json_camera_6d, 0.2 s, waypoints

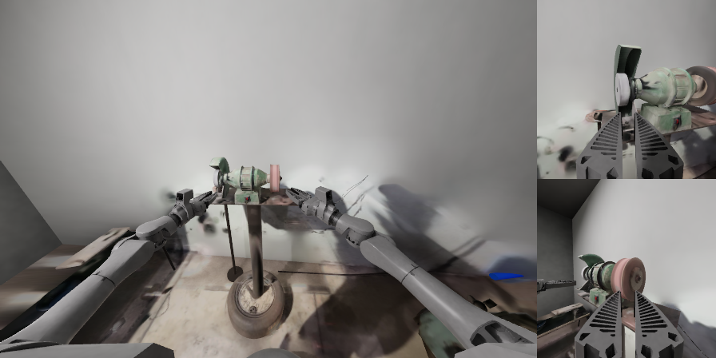R 110 60 764, -60 -36 72, 80 -25 54, 27. L -292 78 814, 29 -33 90, 96 11 -27, 26. Base. Camera 490, 0 -91 -41
{"right": {"position": [0.110, 0.060, 0.764], "rotation": [0.018, -0.899, -0.438, 0.802, -0.248, 0.543], "gripper": 0.027}, "left": {"position": [-0.292, 0.078, 0.814], "rotation": [0.013, -0.939, -0.345, 0.958, 0.110, -0.265], "gripper": 0.026}, "base": [0.000, 0.000, 0.000]}

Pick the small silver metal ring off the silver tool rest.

{"right": {"position": [0.110, 0.060, 0.764], "rotation": [0.018, -0.899, -0.438, 0.802, -0.248, 0.543], "gripper": 0.029}, "left": {"position": [-0.293, 0.081, 0.817], "rotation": [0.011, -0.941, -0.340, 0.958, 0.106, -0.265], "gripper": 0.026}, "base": [0.000, 0.000, -0.001]}
